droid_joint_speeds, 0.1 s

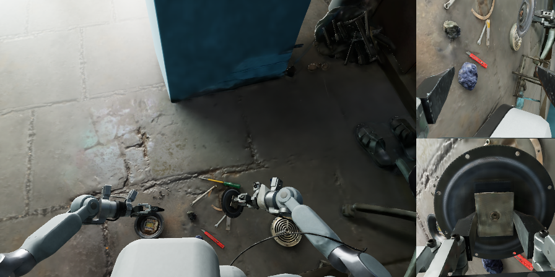R joints -48 33 -17 87 116 -41 12, 396 -203 144, 19 59 -79, -22 -75 -62, 39. L joints 42 -29 29 -87 -100 43 25, 344 131 204, 7 -84 -53, -4 -54 84, 82. Camera 38 -50 1453, 46 -2 -89, -2 -100 2

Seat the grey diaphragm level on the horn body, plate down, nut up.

[0.38, 0.08, -0.65, -0.30, -0.30, -0.06, -1.43, 1.00, -0.16, -0.34, 0.26, 0.70, 0.43, 0.01, 1.33, 0.20]
